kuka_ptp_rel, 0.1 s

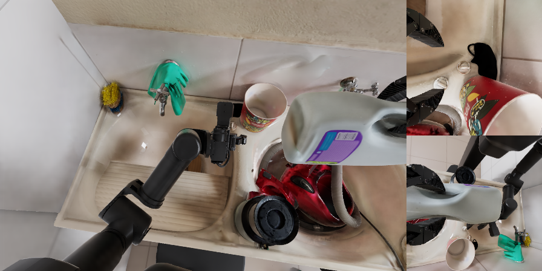R joints -143 -67 113 -95 -43 33 104, 392 -298 457, -14 48 -87, 99 7 -12, 55. L joints -28 0 -29 -94 79 59 71, 502 -50 53, 53 -20 -83, -8 -98 19, 86. Camera 174 13 757, 41 6 -91, 14 -99 0

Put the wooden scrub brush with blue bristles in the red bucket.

R: PTP_REL {A1 0.16, A2 0.04, A3 0.09, A4 -0.03, A5 -0.15, A6 -0.05, A7 0.11}
R: GRIP(15.0)
L: PTP_REL {A1 -0.54, A2 2.76, A3 -0.72, A4 1.97, A5 4.32, A6 -0.63, A7 1.39}
L: GRIP(86.0)
